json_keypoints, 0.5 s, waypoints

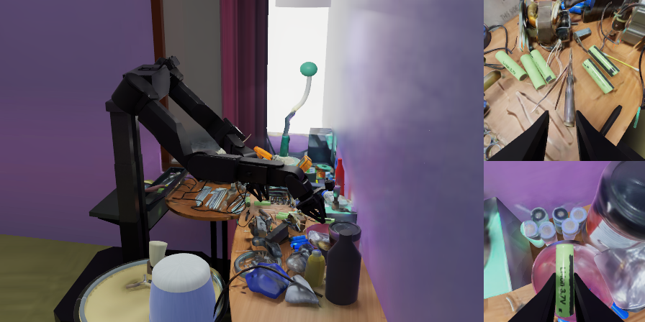R 686 -401 93, 60 -18 -78, -29 -96 0, 17. L 477 -194 66, 43 -54 -72, -78 -63 1, 28. Camera 570 -1825 810, -10 93 -34, 99 11 0
{"right": {"points": [613.8, -378.8, 186.6, 691.1, -382.8, 93.0, 680.1, -418.6, 93.0]}, "left": {"points": [425.6, -129.2, 153.0, 457.9, -209.4, 66.3, 495.6, -179.0, 65.7]}}

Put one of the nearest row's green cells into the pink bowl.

{"right": {"points": [613.8, -378.8, 186.6, 688.5, -391.2, 93.0, 682.7, -410.3, 93.0]}, "left": {"points": [428.8, -136.0, 144.2, 459.9, -216.8, 57.5, 499.2, -186.6, 57.6]}}
